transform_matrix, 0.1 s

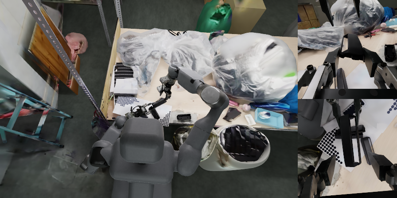R 493 -103 218, -21 17 -96, 82 57 -8, 61. L 449 -45 165, 57 -82 -2, -80 -56 -21, 41. Camera -109 -20 1342, 46 2 -89, 9 -100 2
right matrix: -0.534 0.818 -0.214 0.493 0.803 0.570 0.173 -0.103 0.263 -0.079 -0.961 0.218; gripper: 0.061
left matrix: -0.163 -0.802 0.574 0.449 -0.136 -0.558 -0.818 -0.045 0.977 -0.212 -0.018 0.165; gripper: 0.041

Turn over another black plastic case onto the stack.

right matrix: -0.541 0.821 -0.182 0.488 0.797 0.570 0.201 -0.102 0.269 -0.036 -0.963 0.222
left matrix: -0.348 -0.744 0.570 0.448 -0.253 -0.511 -0.822 -0.046 0.903 -0.429 -0.010 0.168; gripper: 0.030
